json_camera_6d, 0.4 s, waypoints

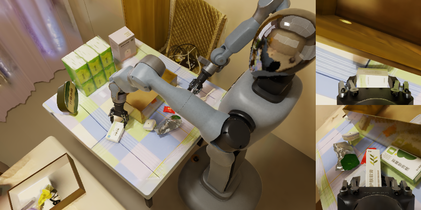R 172 -46 1342, -57 76 31, -17 -47 86, 58. L -222 116 1284, -12 78 62, 94 28 -17, 70. Camera 1170, 0 -54 -84
{"right": {"position": [0.172, -0.046, 1.342], "rotation": [-0.804, -0.442, -0.397, -0.167, -0.473, 0.865], "gripper": 0.058}, "left": {"position": [-0.222, 0.116, 1.284], "rotation": [0.305, -0.563, 0.768, 0.945, 0.281, -0.169], "gripper": 0.070}}

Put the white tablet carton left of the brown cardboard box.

{"right": {"position": [0.159, -0.027, 1.350], "rotation": [-0.805, -0.439, -0.399, -0.166, -0.479, 0.862], "gripper": 0.053}, "left": {"position": [-0.222, 0.120, 1.290], "rotation": [0.297, -0.564, 0.771, 0.947, 0.278, -0.161], "gripper": 0.094}}
